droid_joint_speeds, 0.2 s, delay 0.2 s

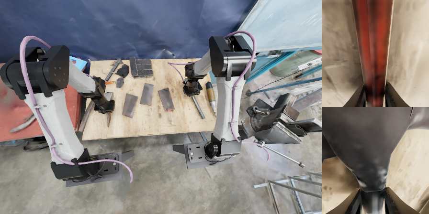R joints -1 149 73 -20 16 -14, 341 -294 20, -10 -28 -96, 24 -94 25, 23. L joints 1 144 59 -12 -1 6, 281 248 15, -13 1 -99, -9 -100 0, 19. Camera 55 -1 754, 29 -9 -95, -12 -99 6

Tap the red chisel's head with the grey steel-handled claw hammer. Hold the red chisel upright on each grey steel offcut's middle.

[0.04, -0.36, -0.02, -0.43, -0.36, -0.01, 1.00, 0.21, -0.14, 0.16, -0.34, 0.51, 0.31, 1.00]
